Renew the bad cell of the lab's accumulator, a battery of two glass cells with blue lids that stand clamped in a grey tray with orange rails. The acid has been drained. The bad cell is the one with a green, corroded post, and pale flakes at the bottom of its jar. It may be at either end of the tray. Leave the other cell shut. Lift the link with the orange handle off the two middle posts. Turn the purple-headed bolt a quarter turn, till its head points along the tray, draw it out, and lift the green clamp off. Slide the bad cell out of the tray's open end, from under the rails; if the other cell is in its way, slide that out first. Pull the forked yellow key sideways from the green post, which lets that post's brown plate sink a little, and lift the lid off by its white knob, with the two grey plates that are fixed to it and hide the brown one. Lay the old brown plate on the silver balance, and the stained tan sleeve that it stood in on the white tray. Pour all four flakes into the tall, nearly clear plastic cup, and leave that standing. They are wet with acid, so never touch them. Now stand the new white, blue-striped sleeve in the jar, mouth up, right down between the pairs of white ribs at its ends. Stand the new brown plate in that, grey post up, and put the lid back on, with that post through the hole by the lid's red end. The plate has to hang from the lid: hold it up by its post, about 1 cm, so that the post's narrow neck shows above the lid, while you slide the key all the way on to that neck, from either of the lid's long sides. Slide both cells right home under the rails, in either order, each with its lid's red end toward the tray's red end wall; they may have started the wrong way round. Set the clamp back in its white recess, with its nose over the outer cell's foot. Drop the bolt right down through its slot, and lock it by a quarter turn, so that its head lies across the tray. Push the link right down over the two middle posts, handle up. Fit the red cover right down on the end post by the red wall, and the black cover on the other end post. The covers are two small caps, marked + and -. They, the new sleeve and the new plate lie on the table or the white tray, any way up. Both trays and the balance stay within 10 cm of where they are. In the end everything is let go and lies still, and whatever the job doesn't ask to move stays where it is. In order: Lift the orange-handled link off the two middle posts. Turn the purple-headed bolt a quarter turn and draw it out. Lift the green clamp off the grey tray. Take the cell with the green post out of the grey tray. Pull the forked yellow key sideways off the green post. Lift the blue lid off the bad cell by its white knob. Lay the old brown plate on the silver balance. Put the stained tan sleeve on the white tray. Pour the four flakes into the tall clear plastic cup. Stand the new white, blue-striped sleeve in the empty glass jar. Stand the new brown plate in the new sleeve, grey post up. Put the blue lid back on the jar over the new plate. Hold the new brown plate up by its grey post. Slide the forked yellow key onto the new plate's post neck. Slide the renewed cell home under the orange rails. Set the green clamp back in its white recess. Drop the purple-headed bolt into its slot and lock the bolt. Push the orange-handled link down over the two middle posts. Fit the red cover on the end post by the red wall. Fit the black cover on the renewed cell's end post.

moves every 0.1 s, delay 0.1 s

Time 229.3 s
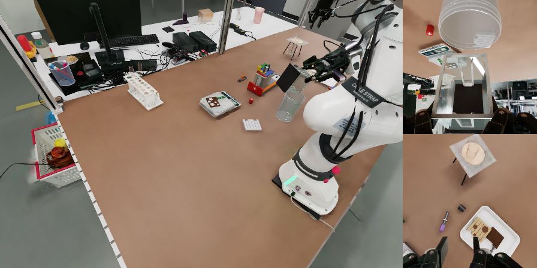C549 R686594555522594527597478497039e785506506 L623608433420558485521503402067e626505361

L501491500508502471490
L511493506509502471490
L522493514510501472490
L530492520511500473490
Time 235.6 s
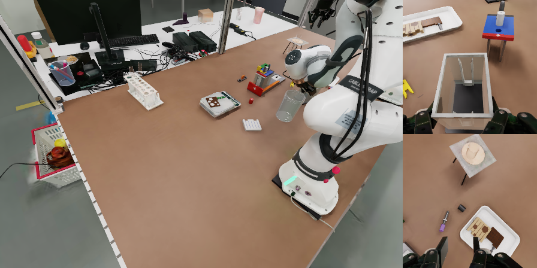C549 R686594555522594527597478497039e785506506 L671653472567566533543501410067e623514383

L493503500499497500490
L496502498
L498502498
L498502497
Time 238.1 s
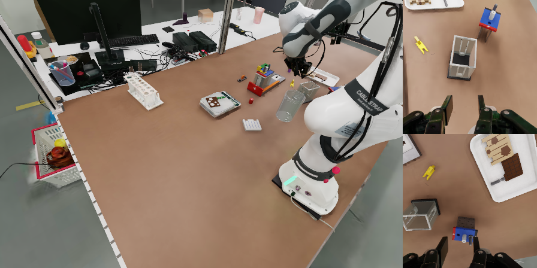C549 R706602514509592461594505535039e809500512 L639622458556582507549474417039e612502355

R516506476490498507500 L458499479482497509500
R515506478491498507500 L458501479482497510500
R512505484494500506500 L456503480482496510500
R509504490497501504500 L455504480482496510500
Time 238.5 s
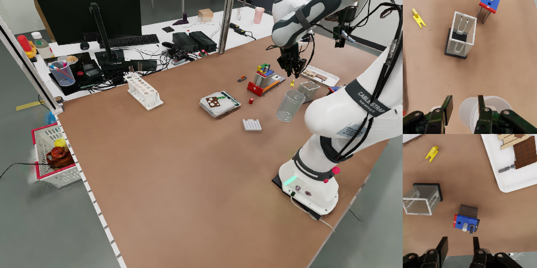C549 R709603508507588453592513537039e812500513 L627620452550586495552465422039e610502354

R506503494498502503500e514499500 L456505482482497510500
R504502495499502503500 L454505482482497511500
R504503496500502503500 L453505483481497512500
R504503497 L454505484482497512500
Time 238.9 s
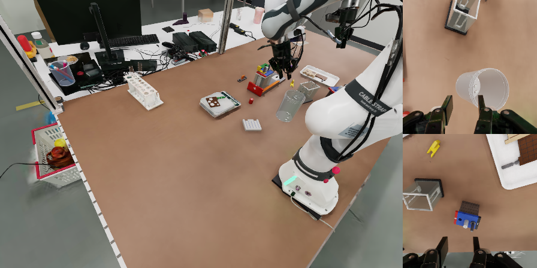C549 R709603507506587452592514538039e814500514 L614620446544588482557457430039e609502357

R504504498500502502500 L453505484482497512500
R504503498500502502500 L452505483481498512500
R504503499500502502500 L453505484482498512500
R504504499500503502500 L452505484482498512500
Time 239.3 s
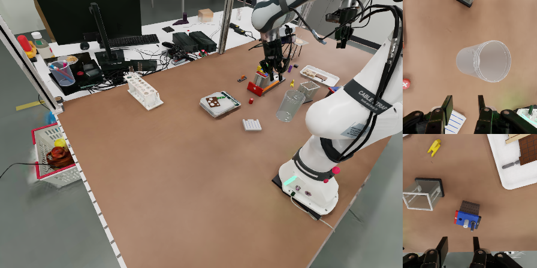C549 R709603507506587452591515538039e814500513 L601620440537588469562452438039e607504361

R504504498501503502500 L451504484482498513500
R505504498501503502500 L455504486483498512500
R504504498 L457503487484498512500
R505503498 L458503487484498513500
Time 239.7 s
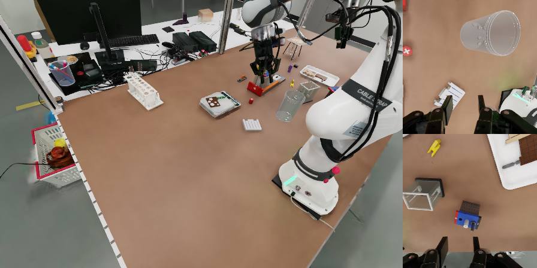C549 R709603507506587452591515538039e814500513 L589620435531585457567449446039e605506367

R505503499 L469503491483483520500
R505503499 L480503497482467527500
R505503499 L488502500481456532500
R504503499 L492501501481451535500
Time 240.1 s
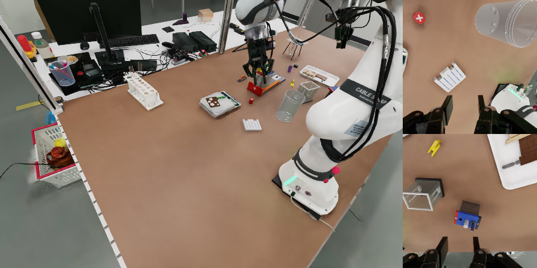C549 R709603507506587452591515538039e814500513 L583621433527583451587457475039e604507371

R504503498 L493501501481450536500
R505502498 L495501501481449537500
R504502498 L495501501481448537500
R503502499 L496501501481448537500
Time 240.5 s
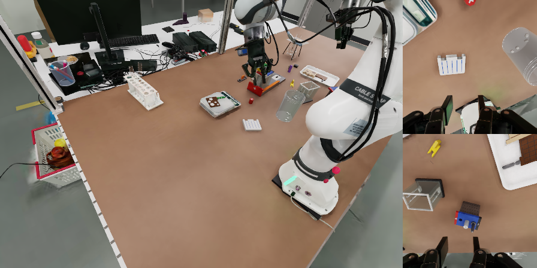C549 R710604507505587452591516537039e814500513 L583621433526583450595489531039e604508372

R503502499 L496501501481448536500
R503502499 L496502501481447536500
R503502499 L497502502481447536500
R503502499 L498502503482447536500
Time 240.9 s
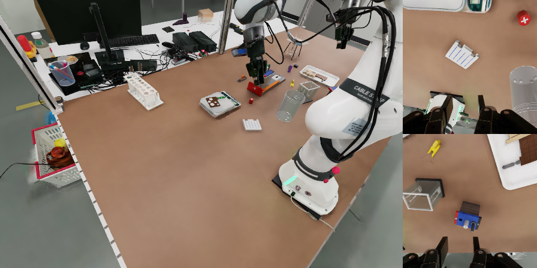C549 R710604507505587452591516537039e815500513 L582621433525582449562527574039e605508372

R503501499 L499502504482447536500
R503501499 L500501504482446536500
R502500499 L500501504483446536500
L500502504483446536500
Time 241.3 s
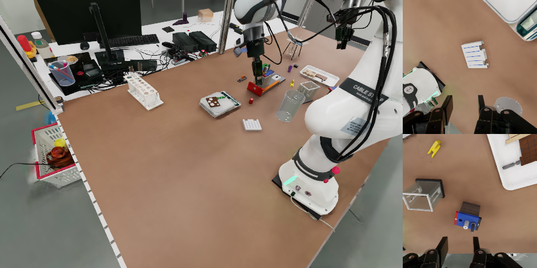C549 R710604507504588452592516537039e816500513 L582621434524582448502553585039e605508372

L500502504483446536500
L500502504483446536500
L500502503483446536500
L500503503483446536500
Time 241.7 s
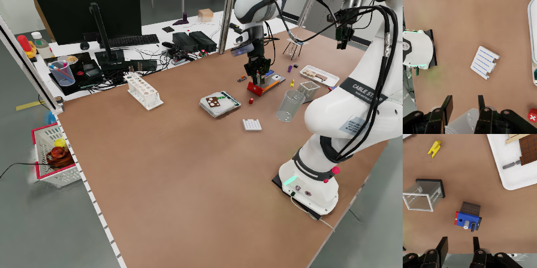C549 R710604507503588452592516536039e816500513 L581621434524582448441555559039e606508372

L500503503483446536500
L500503502483446536500
L500516502485462529500
L500529501486477522500
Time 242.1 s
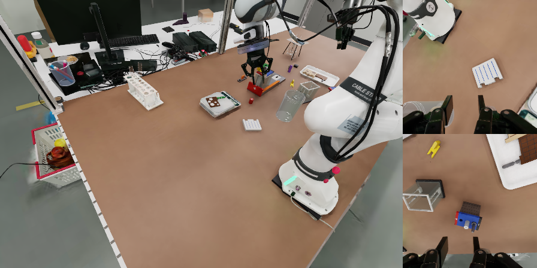C549 R710604507503588452592516535039e817500513 L580621434525581447407535511039e607509374

L500543501485489517500
L498553502484494516500
L496552506485497515500
L494553508485498516500
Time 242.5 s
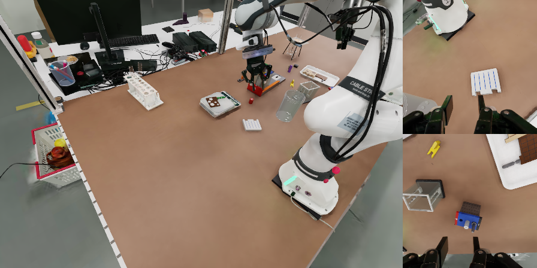C549 R710604507503588452592516535039e817500513 L582632432522575438403525497039e609514382

L493553509486499516500e523544554
L493550509486500516500e526547552
L493548505488500515500
L494543502489500514500
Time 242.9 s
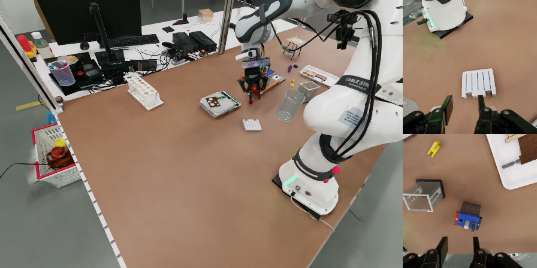C549 R710604507503588452592516535039e817500513 L582646432514568428401514494039e614524395

L494537500491500512500
L494530500493499510500e524534525
L494520502495499508500e525527519
L494515500497500508500
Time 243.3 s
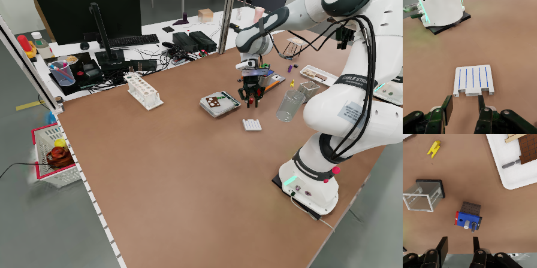C549 R710604507503588452592516535039e817500513 L581656430511564423401507492039e618532402

L496512499497501506500
L497510497498501505500
L496510496498501504500e521516507
L495510496498501504500e524517507
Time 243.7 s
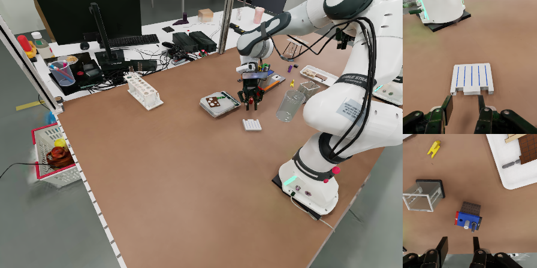C549 R710604507503588452592516535039e817500513 L581659430509562422400504491039e623536405

L496511495498502504500
L497511493498502504500
L497509494498502504500
L496506496499502503500e517511504
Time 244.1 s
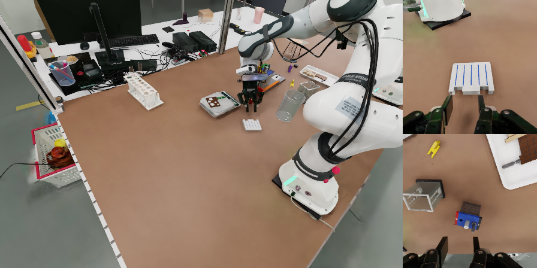C549 R710604507503588452592516535039e817500513 L581661429508561421400502492039e627539406

L495504497e515509502
L495503497499501503500
L496502497499501503500
L497502496
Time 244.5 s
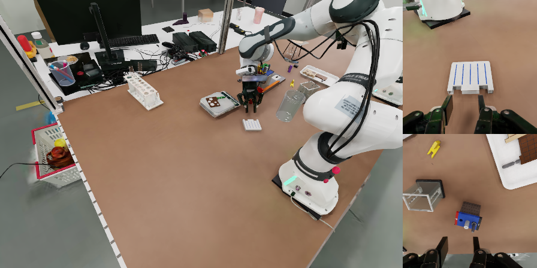C549 R710604507503588452592516535039e817500513 L581662429508562422400502492039e629541406

L497501497
L497501497
L497501497
L498501497
L498501497
L498502497
L498502497
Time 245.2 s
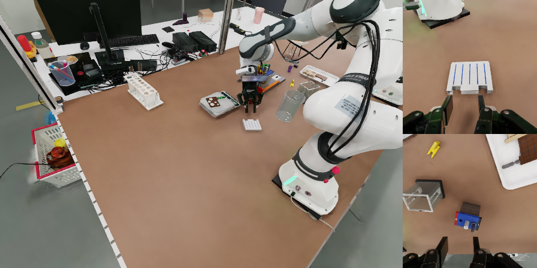C549 R710604507503588452592516535039e817500513 L581662429507562422400501492039e629541407

L498502497
L498501497
L498501497
L498501498
L499501498
L499501498
L499501498
L499501498
L499501498
L499501498
L499501498
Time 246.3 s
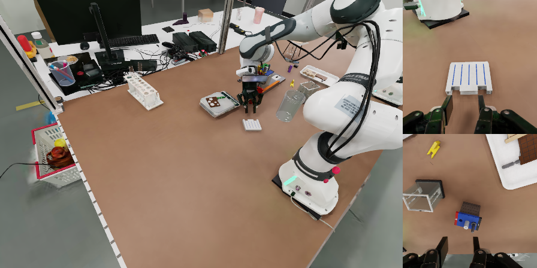C549 R710604507503588452592516535039e817500513 L581662428506561421400500492039e630542407

hold
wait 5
L499503497
L498505494
L498508489
